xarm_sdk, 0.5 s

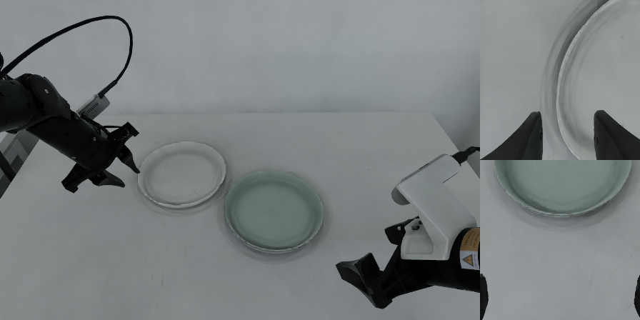R 208 -143 139, 50 36 -79, 56 -83 -3, 87. L 404 238 77, 29 -27 -92, 60 -70 39, 28. Camera 0 26 510, 71 0 -70, 0 -100 0
right.set_servo_cartesian([208.3, -142.6, 138.5, -177.9, -38.1, 32.6])
right.set_gripper_position(840)
left.set_servo_cartesian([404.3, 237.5, 76.7, 156.8, -2.2, 41.3])
left.set_gripper_position(273)

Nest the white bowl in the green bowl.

right.set_servo_cartesian([210.9, -140.4, 138.3, -180.5, -39.8, 36.2])
right.set_gripper_position(847)
left.set_servo_cartesian([395.1, 228.4, 91.0, 155.5, 0.6, 41.6])
left.set_gripper_position(276)
